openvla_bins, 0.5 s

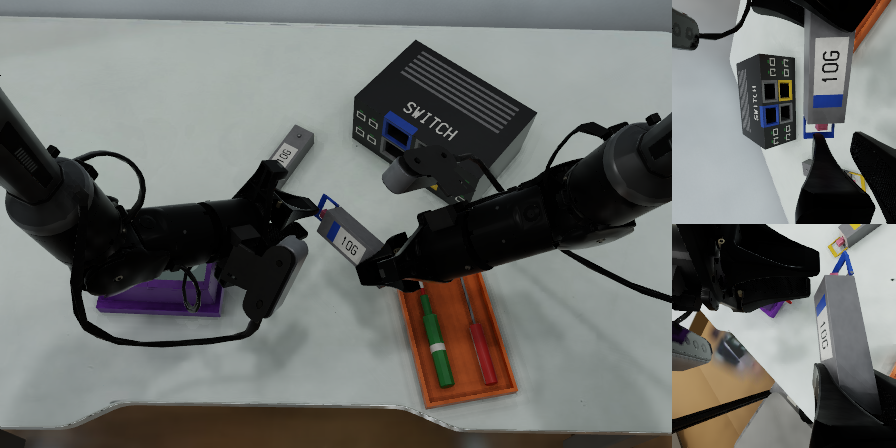R 42 45 642, -70 26 67, 64 -18 74, 24. L -38 -5 666, 67 -11 74, -40 78 48, 26. Camera 707, 1 -48 -88

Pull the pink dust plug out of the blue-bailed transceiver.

128 128 128 128 127 128 0 135 127 136 128 128 128 62
